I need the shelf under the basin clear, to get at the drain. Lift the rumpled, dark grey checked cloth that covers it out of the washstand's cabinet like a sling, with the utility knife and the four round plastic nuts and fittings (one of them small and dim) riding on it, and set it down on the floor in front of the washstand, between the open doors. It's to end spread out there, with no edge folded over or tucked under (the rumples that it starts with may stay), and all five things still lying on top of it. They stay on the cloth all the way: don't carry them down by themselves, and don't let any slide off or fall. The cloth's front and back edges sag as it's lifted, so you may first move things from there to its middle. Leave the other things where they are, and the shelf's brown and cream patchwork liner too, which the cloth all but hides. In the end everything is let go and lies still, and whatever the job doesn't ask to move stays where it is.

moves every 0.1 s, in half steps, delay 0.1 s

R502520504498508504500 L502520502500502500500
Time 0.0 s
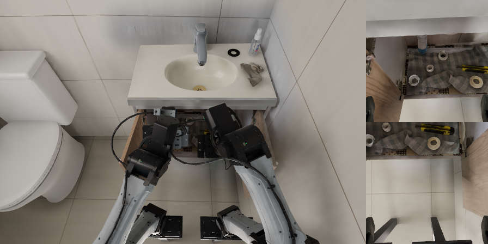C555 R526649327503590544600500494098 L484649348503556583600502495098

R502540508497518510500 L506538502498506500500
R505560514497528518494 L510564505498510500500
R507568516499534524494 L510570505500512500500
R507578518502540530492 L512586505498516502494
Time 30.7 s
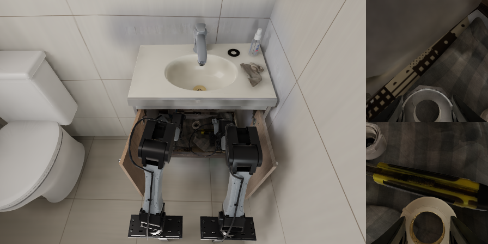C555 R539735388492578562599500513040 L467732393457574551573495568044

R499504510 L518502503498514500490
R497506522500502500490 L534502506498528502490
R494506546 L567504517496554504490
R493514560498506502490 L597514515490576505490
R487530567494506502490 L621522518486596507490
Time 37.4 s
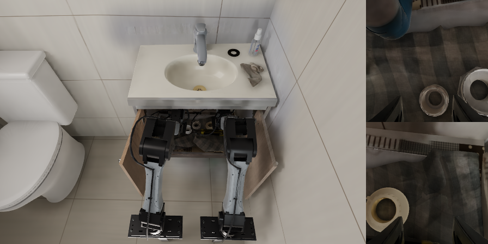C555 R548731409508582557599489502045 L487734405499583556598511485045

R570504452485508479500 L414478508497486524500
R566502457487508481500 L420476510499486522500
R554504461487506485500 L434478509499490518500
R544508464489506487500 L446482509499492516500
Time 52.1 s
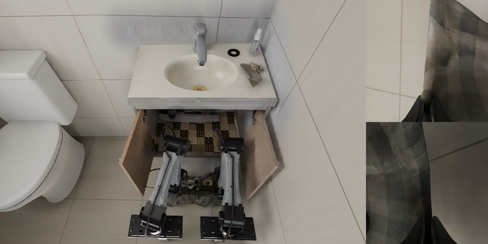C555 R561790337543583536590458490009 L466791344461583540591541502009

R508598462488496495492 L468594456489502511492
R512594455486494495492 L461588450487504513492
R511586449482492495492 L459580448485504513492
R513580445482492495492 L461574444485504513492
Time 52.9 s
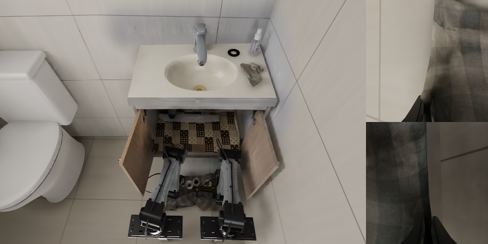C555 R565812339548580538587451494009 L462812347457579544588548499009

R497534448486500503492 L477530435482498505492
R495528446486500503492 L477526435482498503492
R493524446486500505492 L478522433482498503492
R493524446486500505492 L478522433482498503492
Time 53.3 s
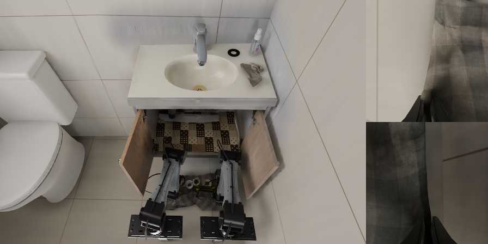C555 R566814340548579538586450494009 L462814348457579544587549499009

R493524444486500505492 L480522433484498503492
R493524444486500505492 L480522433484496503492
R494520452488500505492 L483518443486498501492
R494512470492500502492 L488508461490498501492
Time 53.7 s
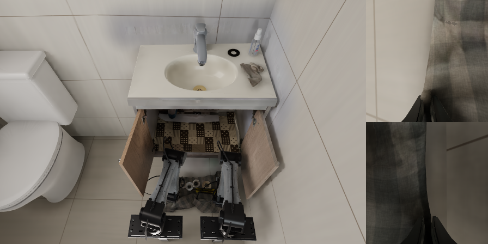C555 R566816336547581535587451496009 L460816343456580541587550497009

R497504484 L493502474494498500492
R499500488 L497502484
R501500490 L497502488
R502500492 L498502492
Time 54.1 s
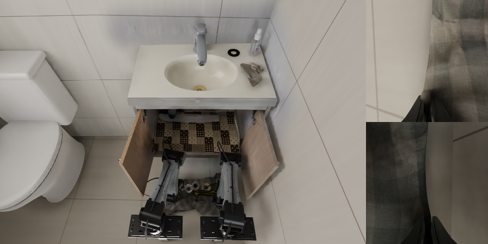C555 R565817334546582534588452498009 L459817340455581539587550496009

R502500496 L500500494
R502500496 L498500496
R502500496
hold
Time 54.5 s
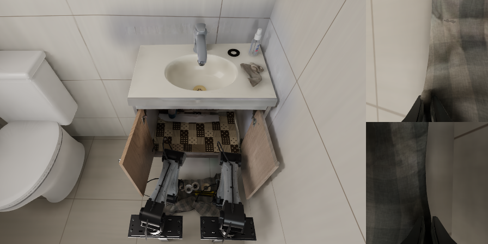C555 R565817333546582534588452498009 L459817339455581538587550496009

hold
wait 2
R502498500500502500526 L500500500500500500526
R502498500500502500526 L500500500500500500526
R500500502500500500518 L500500502500500500518
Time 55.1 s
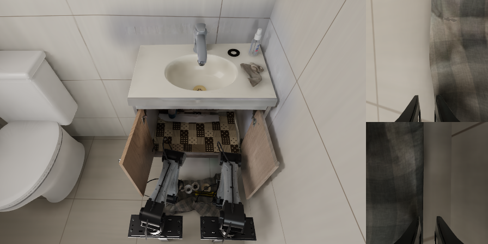C555 R566817332548581533587451496024 L458817338455581537586550496025

R492502504498494504500 L507498518
R490504507498492506500 L509498522
R490504507498492506500 L509498522506500498500
R491472515500492504500 L508466530506500498500
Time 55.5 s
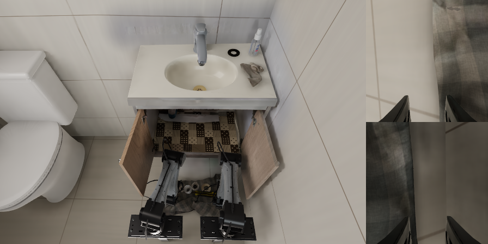C555 R566817332549581532586450494033 L458817336454581536586551495034

R493438522500494504500 L508432536
R489402529500496506500 L514398533504500494500
R488384541504498508500 L520386531503498490500
R474374531505502518510 L533378514497498480510
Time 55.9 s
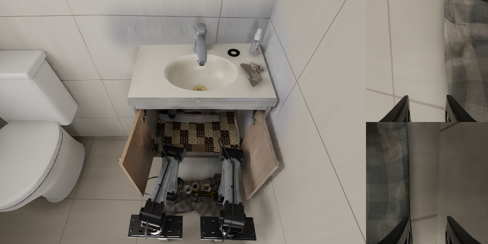C555 R565807331547584529588452498033 L458807339454581535586551495034

R461372514501504526510 L544376502494496470510
R467414516503504522505 L542416508501496472505
R477456527509502514500 L533460516505496478500
R485490521508500508500 L522494505501498486500
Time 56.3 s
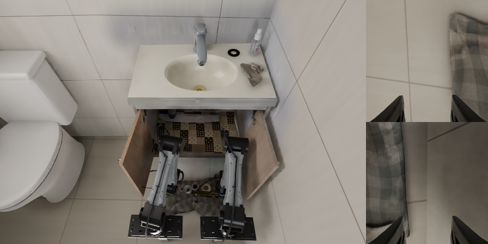C555 R563789331540588525591459497043 L461789339460586532590544496044

R487494513504498506500 L516498499499500490500
R489494513504498504500 L516496505504500492500
R489494515506498504500 L514496505504500492500
R493494514 L512494507504500494500
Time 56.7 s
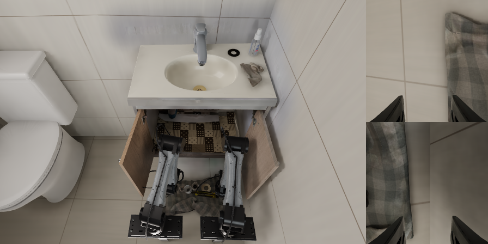C555 R561789332538589526592462496043 L462789338462587531591541496044

R497494512 L511494509
R501494510 L507496510
R500496508 L502498504
R500498504
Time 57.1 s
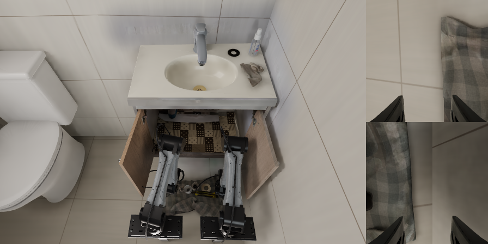C555 R561789333537589527593463496043 L464788339464588532592539497044

hold
hold
hold
hold
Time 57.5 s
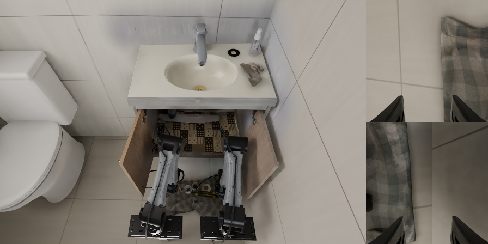C555 R561788333537589528593463495043 L464788339464588532592539497044

hold
hold
hold
hold
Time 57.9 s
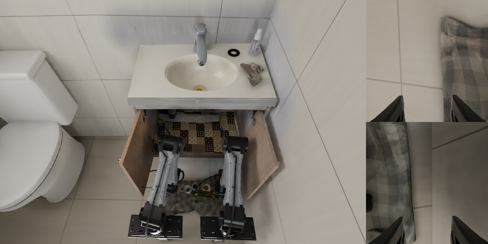C555 R561788333537589528593463495043 L464788339464588532592539497044

hold
hold
hold
hold
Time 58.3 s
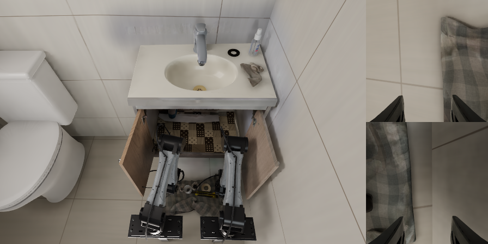C555 R561788333537589528593463495043 L464788339464588532592539497044

done
